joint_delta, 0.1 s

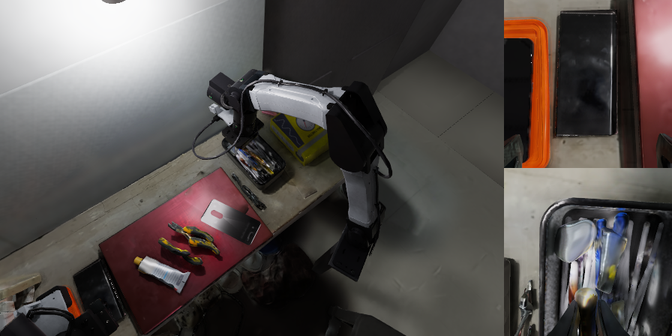R joints -7 115 95 -62 1 5, 410 -365 86, 13 -2 -99, -21 -98 0, 14. L joints -14 105 82 -37 4 7, 441 188 119, 47 -19 -86, -38 -92 0, 85. Camera 152 3 759, 25 -41 -88, -86 -52 0

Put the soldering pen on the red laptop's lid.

R501489504502501496486 L500500500500500500499
